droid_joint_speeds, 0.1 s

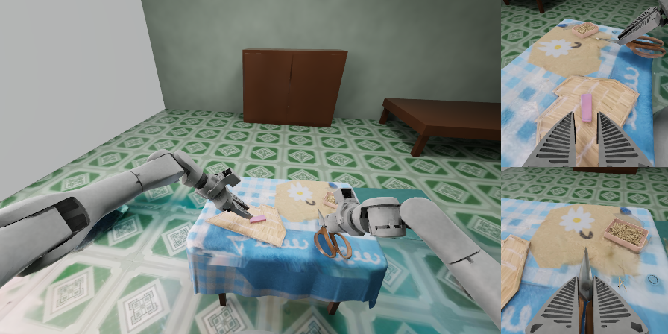R joints -45 -42 -9 -116 81 -62 -47, 578 -264 55, 64 3 -77, 5 -100 0, 25. L joints -3 39 62 -77 -26 33 -51, 618 34 66, 19 -62 -76, -95 -30 0, 39. Base. Camera 41 22 649, 84 0 -54, 0 -100 0

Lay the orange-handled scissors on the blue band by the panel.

[0.17, -0.03, 0.00, -0.23, 0.33, -0.34, -0.06, 1.00, -0.07, 0.35, -0.08, -0.21, -0.06, 0.02, -0.22, 0.66, 0.000, 0.000, 0.00]
